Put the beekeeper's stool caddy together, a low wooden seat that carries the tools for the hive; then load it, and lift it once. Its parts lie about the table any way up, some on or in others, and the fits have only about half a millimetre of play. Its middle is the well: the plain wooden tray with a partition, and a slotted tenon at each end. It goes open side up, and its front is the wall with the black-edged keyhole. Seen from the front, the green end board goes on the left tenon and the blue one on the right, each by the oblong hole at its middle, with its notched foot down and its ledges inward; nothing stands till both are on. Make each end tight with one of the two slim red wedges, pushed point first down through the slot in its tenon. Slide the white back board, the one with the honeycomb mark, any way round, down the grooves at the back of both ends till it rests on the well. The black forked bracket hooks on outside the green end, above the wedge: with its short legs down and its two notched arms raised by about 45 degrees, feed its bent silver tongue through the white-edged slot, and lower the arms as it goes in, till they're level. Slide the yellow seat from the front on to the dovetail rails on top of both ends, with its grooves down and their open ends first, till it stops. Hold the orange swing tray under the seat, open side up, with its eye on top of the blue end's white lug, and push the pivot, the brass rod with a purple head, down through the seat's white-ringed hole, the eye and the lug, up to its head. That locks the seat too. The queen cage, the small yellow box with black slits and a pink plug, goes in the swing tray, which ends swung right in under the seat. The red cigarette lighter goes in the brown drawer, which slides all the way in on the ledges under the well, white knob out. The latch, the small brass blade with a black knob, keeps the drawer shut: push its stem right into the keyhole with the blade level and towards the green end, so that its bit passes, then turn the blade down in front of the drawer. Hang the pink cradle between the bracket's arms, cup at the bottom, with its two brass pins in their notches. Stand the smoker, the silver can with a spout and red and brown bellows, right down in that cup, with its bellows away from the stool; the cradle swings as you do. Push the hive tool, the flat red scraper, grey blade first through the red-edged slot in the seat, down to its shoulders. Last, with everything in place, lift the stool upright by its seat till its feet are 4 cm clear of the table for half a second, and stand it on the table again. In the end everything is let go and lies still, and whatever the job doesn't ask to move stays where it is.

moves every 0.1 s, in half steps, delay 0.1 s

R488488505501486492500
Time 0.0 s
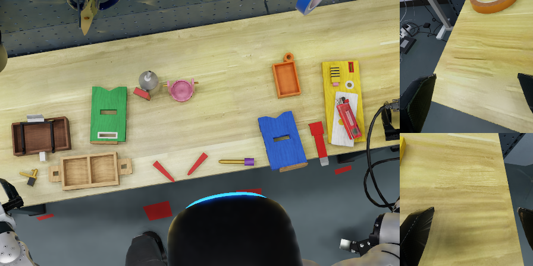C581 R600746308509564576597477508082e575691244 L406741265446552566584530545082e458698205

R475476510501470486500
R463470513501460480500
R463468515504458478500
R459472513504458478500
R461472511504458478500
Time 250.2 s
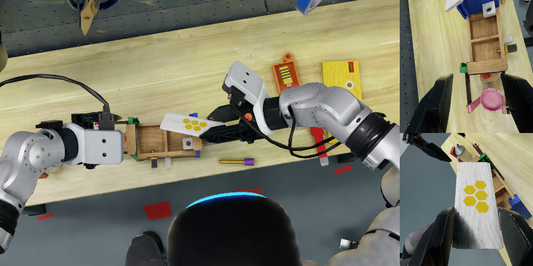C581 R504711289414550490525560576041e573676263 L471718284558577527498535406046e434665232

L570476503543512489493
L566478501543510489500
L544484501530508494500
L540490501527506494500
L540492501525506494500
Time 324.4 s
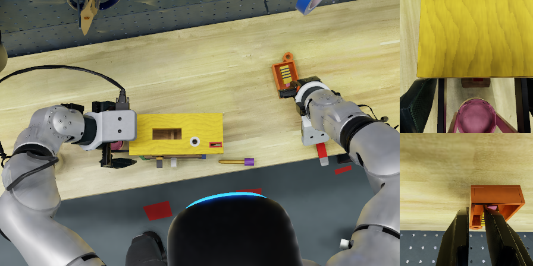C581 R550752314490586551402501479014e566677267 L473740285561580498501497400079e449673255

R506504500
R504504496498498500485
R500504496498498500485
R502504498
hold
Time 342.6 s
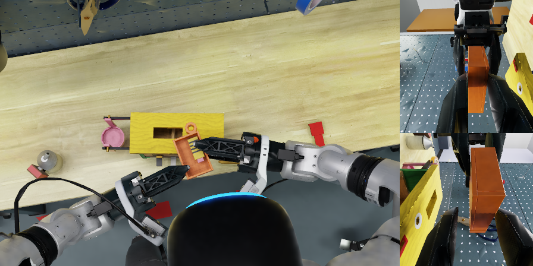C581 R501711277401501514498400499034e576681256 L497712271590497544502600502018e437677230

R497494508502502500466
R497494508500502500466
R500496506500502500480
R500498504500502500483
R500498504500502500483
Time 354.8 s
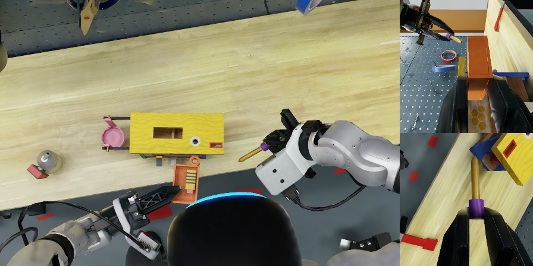C581 R529718280455588515436457564014e586660254 L494734265590501543500600498018e445689230

R484460505531464488490
R480462503531464488490
R478464502533464486490
R476466502533464486490
R476468502533466486490
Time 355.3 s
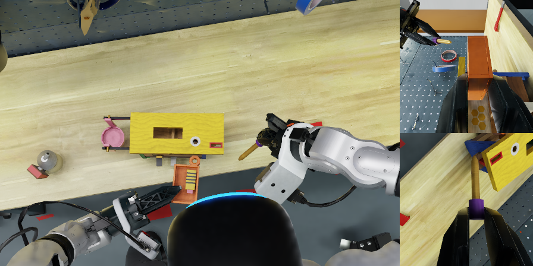C581 R527712280460588523420454538014e585657256 L494734265590501543500600498018e445689230

R474474502531466486490
R472474502533464486490
R470478502533464486490
R470478500533464486490
R468482500531464486490
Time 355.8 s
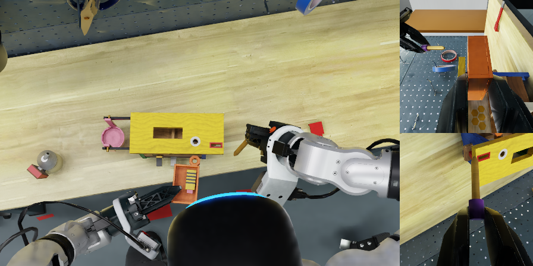C581 R522708281462586534410458506014e583657259 L494734265590501543500600498018e445689230

R468482500531464484490
R466486500533464484490
R464486499533466484490
R462490501533466486490
R460490501533466486490
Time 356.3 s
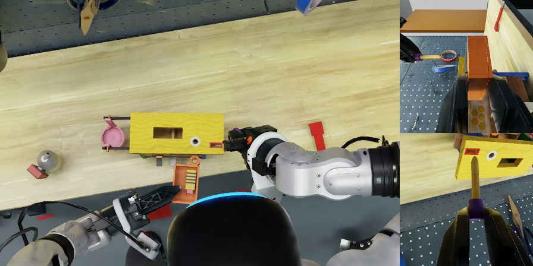C581 R516705282461581543408470475014e578660264 L494734265590501543500600498018e445689230

R460494503533466484490
R458494503533466484490
R458500503531468484490
R462504503529472488490
R466504502525478490490
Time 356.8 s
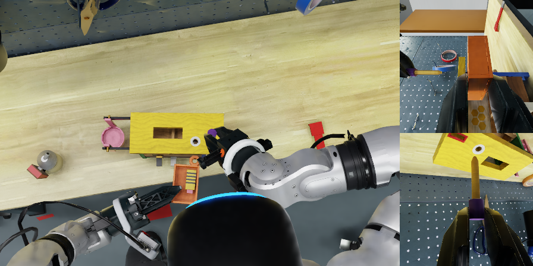C581 R507705282458575550416487448013e570662270 L494734265590501543500600498018e445689230

R480500505517486493490
R484504503510492497490
R490508503508494499490
R488510501508494499490
R488510501506494498490
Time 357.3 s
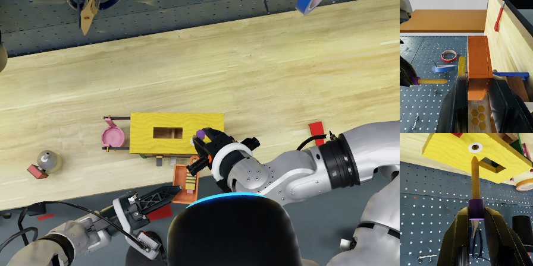C581 R504708283457572554420496441013e566665272 L494734265590501543500600498018e445689230

R486510499506494498490
R488510499506494498490
R490506499506494498490
R492500499
R494496500
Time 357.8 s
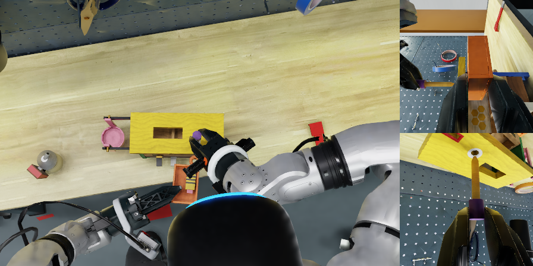C581 R503711283457571555421499439013e564667272 L494734265590501543500600498018e445689230

R494496500
R494496500
R494494500
R496494500
R496494500
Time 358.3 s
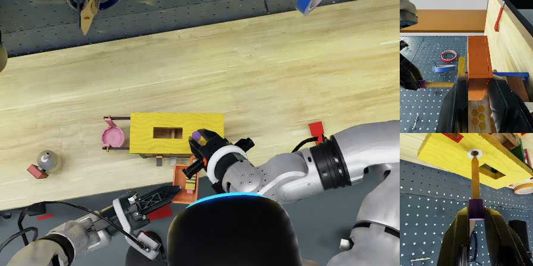C581 R502711283456571555422500438013e564667272 L494734265590501543500600498018e445689230

R496496500
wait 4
R500504502 L500500506
R500508502 L499500512
R500510504498500498490 L499502514
R502510502 L501502516
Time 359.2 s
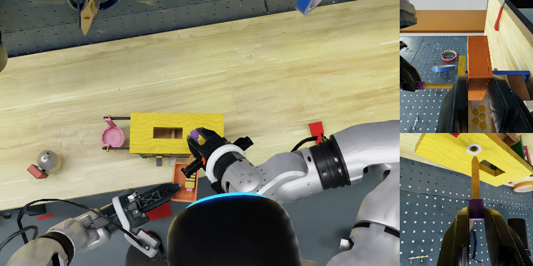C581 R502710283455570555422500437013e564667272 L493734266590501543499600498018e445689231

R502508500 L501500518
R502506498 L501500518
R502506498 L501500516
R504506498 L501500518502500500490
R502506498 L501500518
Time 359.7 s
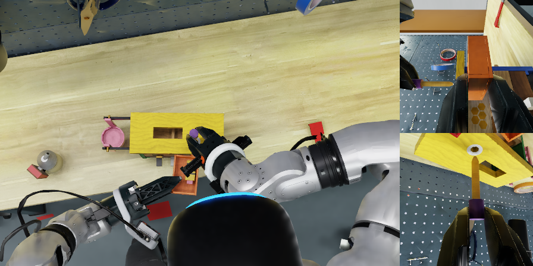C581 R502711284456571555422500437013e563667272 L494734269591502542499600498018e446690233

R502504498 L501502518
L501504516
L501502512
L500502506
hold
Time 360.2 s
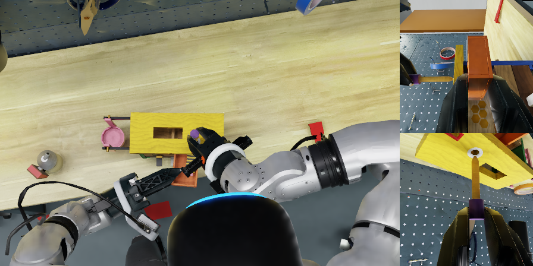C581 R502711283456571555422500437013e563667272 L494734272591502542499600499018e448691235

hold
hold
hold
hold
hold
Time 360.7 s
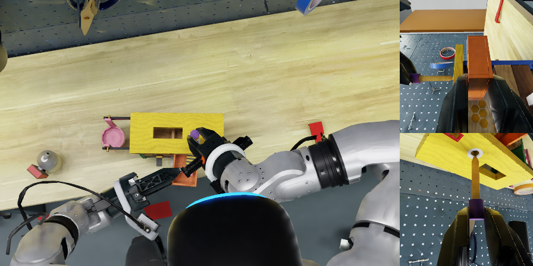C581 R502711283456571555422500437013e563668272 L494734273591501542499600499018e448691236

R500502500502500502490
R500506498504498504490
R498506500506498502490
R498506502
R498510502
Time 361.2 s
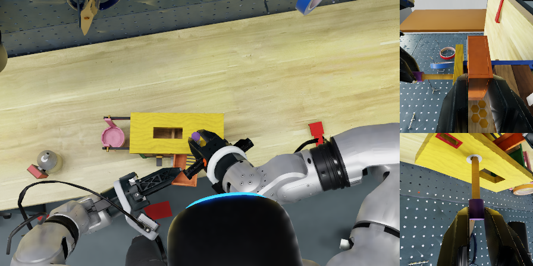C581 R502713283455571555422500437013e564669271 L494734273591501542499600499018e448691236

R500514502500500500490
R500510502
R500512500
R498514500
R498516500
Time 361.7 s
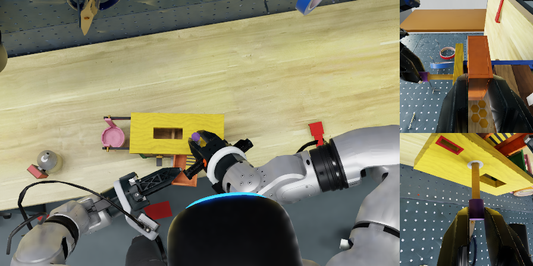C581 R502715283455571555422499437013e564670271 L494734273591501542499600499018e448691236

R498518500
R500518500
R500518500
R498518500
R498520500
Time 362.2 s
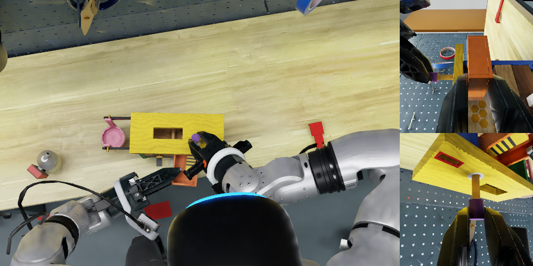C581 R502719283455571555422499437013e564672270 L494734273591501542499600498018e448691236

R500518500
R500518500
R500518500
R500520498
R500518500
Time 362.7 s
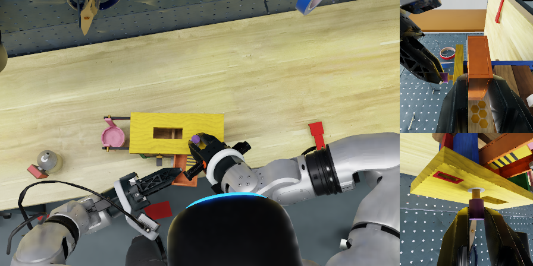C581 R502722283455571555422499437013e563674269 L494734273591501542499600498018e448691236

R500520498
R498520498
R498514498
R500510498
R500500500500500500490
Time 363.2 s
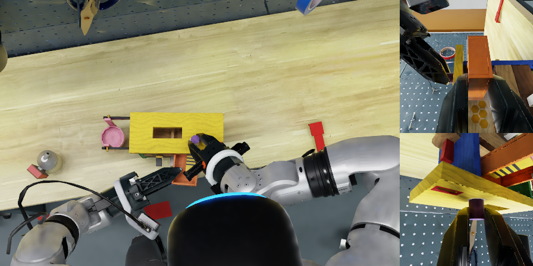C581 R502725283455570556422500437014e563676269 L494734273591501542499600499018e448691236

R500500500
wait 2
R500500500
R498500498
R498500498500498500515 L500500500500500500515
R498500498500498500515 L500500500500500500515
R498500498500500500513 L500500500500500500513
hold
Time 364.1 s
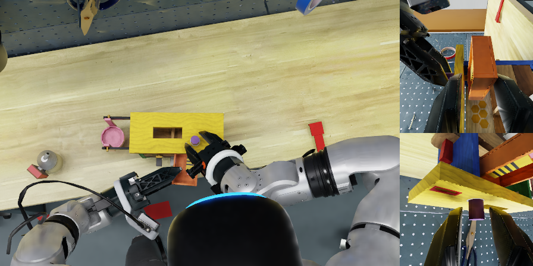C581 R502725283455570555422500437027e563676269 L494734273591501542499600499031e448691236

hold
hold
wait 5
R509484489498500502500 L481500491
R520468477496502504500 L459500481
R520466473487506513500 L435498479492492501500
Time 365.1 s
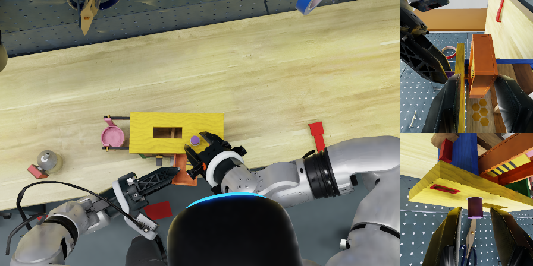C581 R503723282455570555422499437028e564676268 L492734272590501543500600499032e447690235

R514472477478512521500 L423498480482486503500
R505484486481510519500 L443496490482486503500
R501488492480512523495 L450494496478482500505
R501492492476514524495 L446496500474478500505
R502494494472518528493 L434496501468472504505
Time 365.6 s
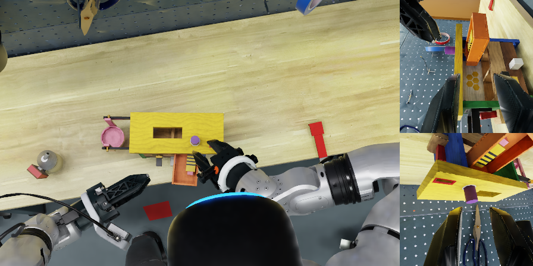C581 R505719278449571549418479447024e571674265 L476733269585511552497599485036e442685231

R500492494470518530500 L438496504466470504500
R500494494470518530495 L440498504464468501500
R502496494470518530500 L441500506466468502500
R500498494472518532495 L442500504466468502506
R502498494472518530500 L442500504466470504506
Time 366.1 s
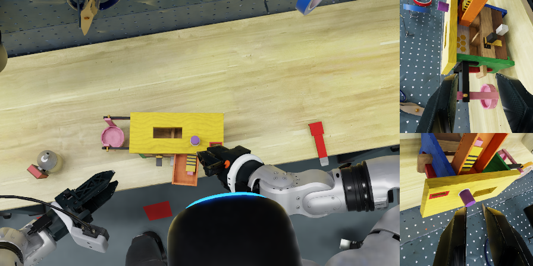C581 R505718276441569542419453464017e575675261 L464733269572527564499592462039e437678227

R500500494472518530495 L446500504466468502506
R502502496470518530500 L448502504466468502500
R502504496470520530500 L448504502466468504500
R506504498470520530500 L450504504466468504500
R504506496470518530500 L452506501464468503505
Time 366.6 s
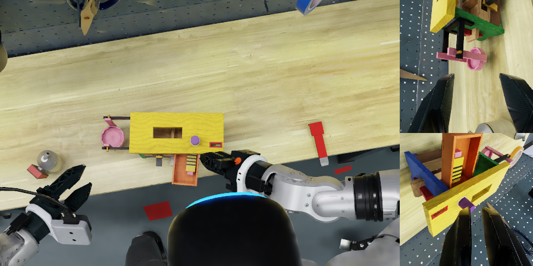C581 R505719274432564536429430488011e579676256 L453733269556546569507580440045e434670225

R506508496470518528500 L452508501464468503505
R504510494470518528495 L454508503464468503505
R506512494470520528495 L454508505466468504500
R506514496470520528492 L454508505466466504505
R504514494470518530500 L456508503466466506500
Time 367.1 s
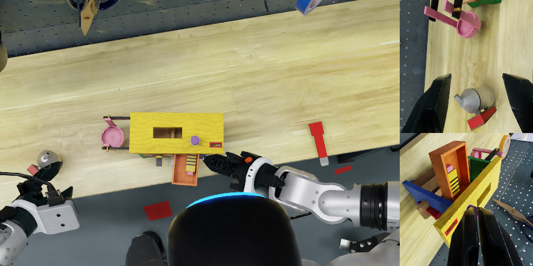C581 R505720273424555533446417514002e581678252 L444734268539566564521562424052e433664224

R502514494470518530500 L458508503466466506500
R503516492470518530500 L460510503466468506500
R505518492470518530500 L462514503466468506500
R505520492468518530500 L462512503465468508500
R505520492468518530500 L464510503465466508500
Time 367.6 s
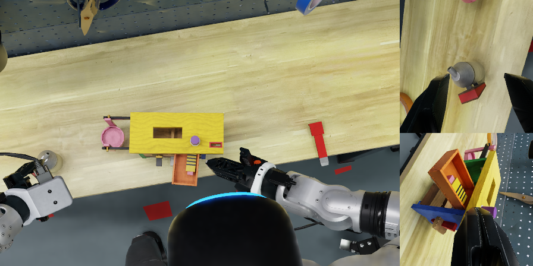C581 R505723272417545533468413539000e582681248 L437736269524582551537541417055e433659225

R505522492468518530500 L464510503466466506500
R505524490468518530500 L468512504464466505500
R505526490468518530500 L470512504466468506500
R505528490468518530500 L474514504466468506500
R507530492468518530500 L476514504466468506500
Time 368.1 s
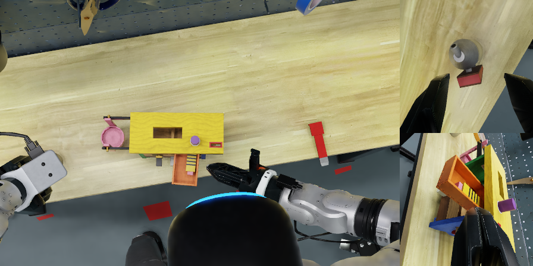C581 R505727271413534536494420560000e580685245 L433738269511594531554521419055e433660228

R500528496474514522500 L477510506469470508500
R494524498481510515500 L480506503475474506500
R490520497487506509500 L482504503482480505500
R490518497489504507500 L486502505486484505500
R494514498492502505500 L487500507492488503500
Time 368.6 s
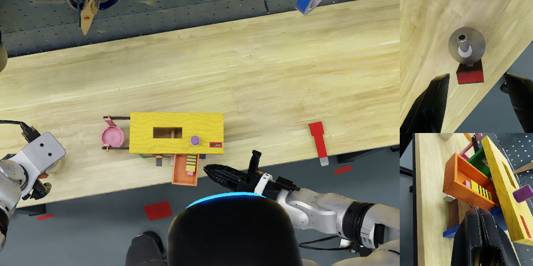C581 R504731271412527540510429570000e576690243 L431740270505599513567506426055e435664234

R498508496494502504500 L491502507488484505500
R500506494 L493506510484480505500
R501504492 L497508512480480505500
R501504492 L490504503486484505500
R501502492 L488500501494492504500
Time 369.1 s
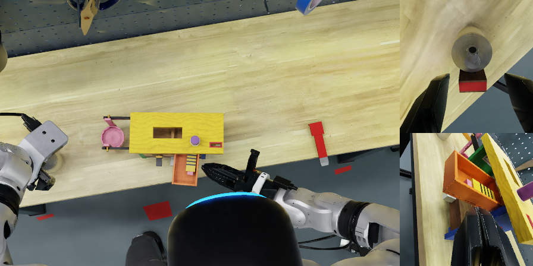C581 R503732272412526540512431571000e574691244 L432742271503600501574499433055e437667239

R503502492 L488496503
R502502494 L493496508
L495496508
L495496508
L495496508
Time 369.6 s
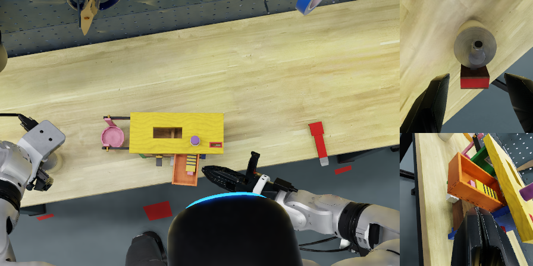C581 R503732271412526540512432572000e575691243 L431742270501600499576498435055e437668240

L498496506
L500498506
hold
hold
hold
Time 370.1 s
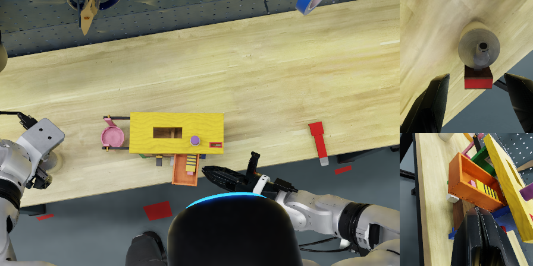C581 R503733271412526540512432572000e575691243 L430742271501600499576499435055e437668241

hold
R494500500500504500500
R488500499500508500500
R482500499500510500500
R480496501502512500500
R486496503502508500500
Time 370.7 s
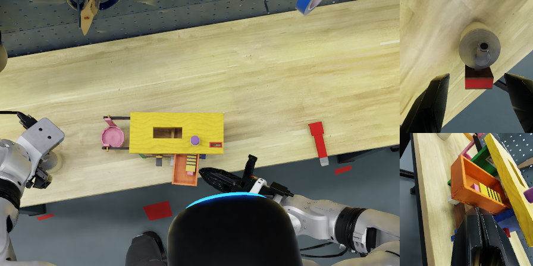C581 R502733270414527543515433572000e574692242 L430742271501600500576499435055e437668241

R486496503502508500500
R486496505502508500500
R482496505502512500500
R482496505504512500500
R480494505504512500500
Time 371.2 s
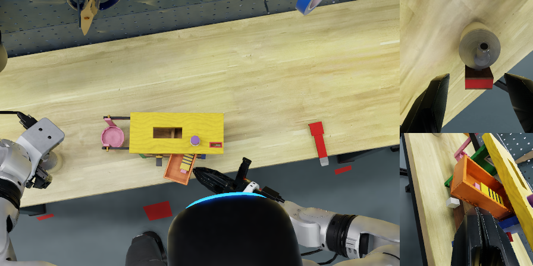C581 R499733271418528550521433571000e572694240 L430742271501600500576499435055e437668241

R480494505504512500500
R484494505502510500500
R485496507502510500500
R483494507504510500500
R481496509504512500500
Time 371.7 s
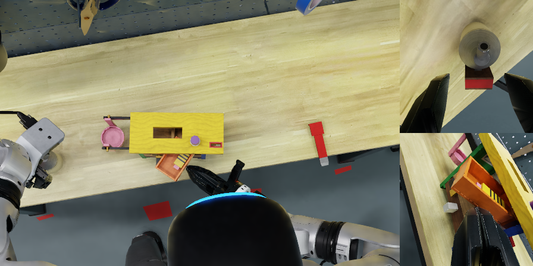C581 R496733272423528557527433569000e569697238 L430742271501600500576499435055e437668241

R483496509504512500500
R483496511502512500500
R485496511502512500500
R485496509502510500500
R487498509502510498500
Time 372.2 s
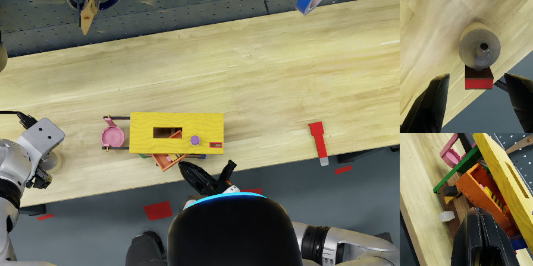C581 R492733274428527564534433566000e564699236 L430742271501600500576499435055e437668241

R487498511504510498500
R487496513504512500500
R487496513504512500500
R487494513502512500500
R489496513502512500500
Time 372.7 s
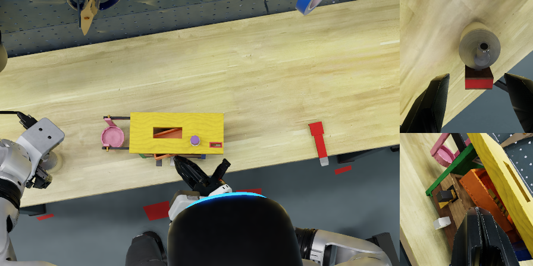C581 R490733277435527571539433562000e560701236 L430742271501600500576499435055e437668241

R489496515502512500500
R491496515502510500500
R491496515502508500500
R493494512
R492494505
